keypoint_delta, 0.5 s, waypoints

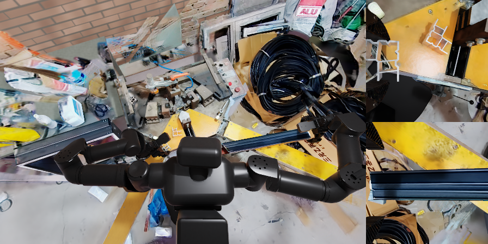R 714 1068 285, 8 100 2, -17 0 99, 101. L -130 1153 208, 31 93 22, 56 0 -83, 62. Camera 1241, -1 95 31, 100 1 0

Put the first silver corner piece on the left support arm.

R500500500500500504501500495 L388506374476502520530502457
